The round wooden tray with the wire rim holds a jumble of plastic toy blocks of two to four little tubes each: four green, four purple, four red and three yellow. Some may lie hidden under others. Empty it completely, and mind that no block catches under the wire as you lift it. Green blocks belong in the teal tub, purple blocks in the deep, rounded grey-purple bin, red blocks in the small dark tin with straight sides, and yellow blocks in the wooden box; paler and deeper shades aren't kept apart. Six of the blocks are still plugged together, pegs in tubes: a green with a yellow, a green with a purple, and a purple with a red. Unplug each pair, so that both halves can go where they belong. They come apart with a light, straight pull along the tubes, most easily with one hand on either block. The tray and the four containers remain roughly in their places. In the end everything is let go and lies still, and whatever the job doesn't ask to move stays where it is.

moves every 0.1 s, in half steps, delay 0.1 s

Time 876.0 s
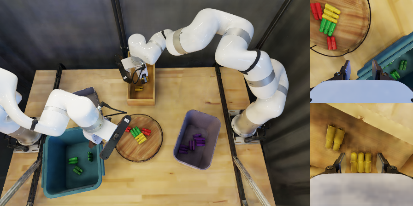C564 R478740406500600500540500408058e562625360 L448712316500600499545501589045e352602325

R496396501 L579568588502488501500
R491378503 L548588561501490503500
R492380504 L530592539501490503500
R495412503 L508572515501496504500
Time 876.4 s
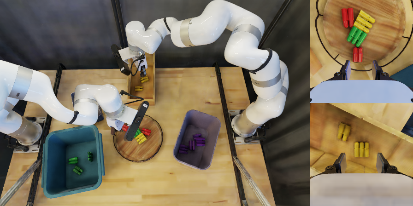C564 R478719405501600500540499408058e566620358 L460727329501600499538500593045e367606320

R492442504 L501546504501498503500
R497478501 L501520498
R497492501 L498508499
hold
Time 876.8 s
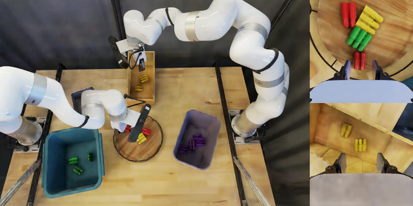C564 R477711406500600500540500408058e569618357 L460733330500600500537500593045e373609319

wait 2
L501508503
L501516503
L498522499
L499522497
